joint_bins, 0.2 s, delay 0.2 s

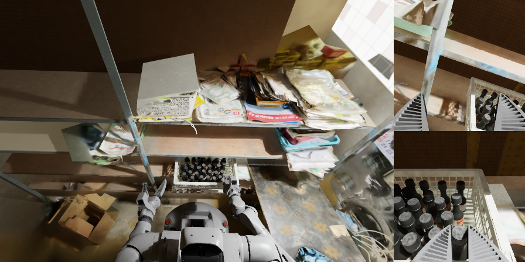R joints -94 -39 -14 -133 50 -34 -41, 489 -206 -169, 81 2 -59, 3 -100 0, 25. L joints 141 -17 -10 -167 -17 31 -11, 356 261 5, 93 0 -37, 12 -95 30, 118. Camera -80 31 1075, 62 -1 -79, 2 -100 3

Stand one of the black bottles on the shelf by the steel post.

125 114 164 113 158 109 140 31 128 128 128 128 128 128 128 253
